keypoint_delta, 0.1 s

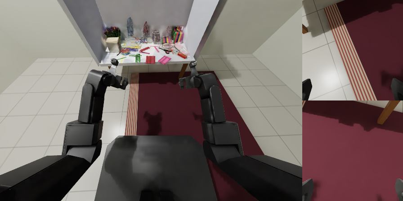R 240 417 391, -6 74 67, 97 -12 22, 99. L -196 396 375, 15 76 63, 94 8 -32, 99. Base. Camera 528, 0 86 51, 100 0 0

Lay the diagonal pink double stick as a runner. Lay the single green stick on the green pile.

R485457510492509476488513494 L512452509514503467533518489
